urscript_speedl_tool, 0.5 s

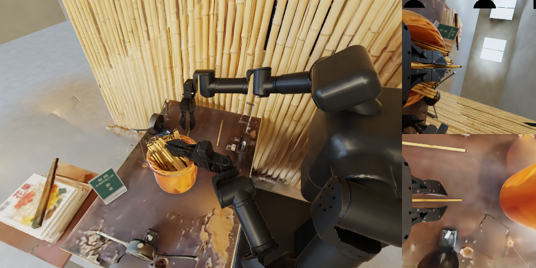R -74 789 809, -3 98 -18, -99 0 17, 28. L -127 611 522, -91 11 41, 38 -21 90, 8. Camera 840, 0 72 69, 100 0 0

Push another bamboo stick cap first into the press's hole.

speedl(in_tool([0.000, 0.000, 0.000, 0.00, 0.00, 0.00]), a=5) # right
rq_move(188) # right
speedl(in_tool([-0.001, 0.000, 0.000, 0.00, 0.00, 0.00]), a=5) # left
rq_move(255) # left
